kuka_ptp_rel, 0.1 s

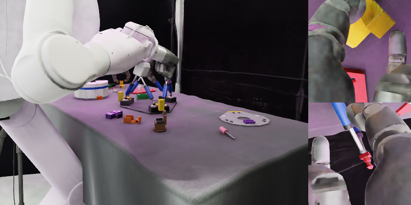R joints -12 -32 78 133 -131 18 -34, 364 -142 136, 31 39 -87, -89 43 -12, 31, tips -51 -77 196, -48 -115 195, -27 -78 95, -8 -80 90, 11 -87 79. L joints 95 -39 -69 40 -90 -29 9, 575 501 41, 23 42 -88, 95 -29 11, 34, tips -52 73 194, -51 118 195, -30 81 94, -8 84 90, 10 90 79. Camera -225 -891 267, 58 78 -22, 80 -60 0

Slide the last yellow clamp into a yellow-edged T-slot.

R: GRIP(34.3)
L: PTP_REL {A1 -0.32, A2 0.11, A3 0.11, A4 -0.32, A5 0.10, A6 -0.05, A7 0.04}
L: GRIP(33.5)
